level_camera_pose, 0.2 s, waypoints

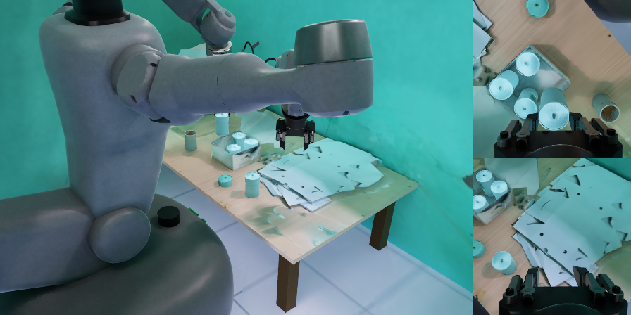R 146 568 1022, 7 86 50, 99 0 -15, 46. L -49 605 1308, 2 98 18, -100 0 9, 40. Camera 755, 0 50 86, 100 1 0
R536642505507586550599500485046 L488651577502598518400500509040

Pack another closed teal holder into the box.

R539642503508586550599500485045 L488652575501598518401499512000
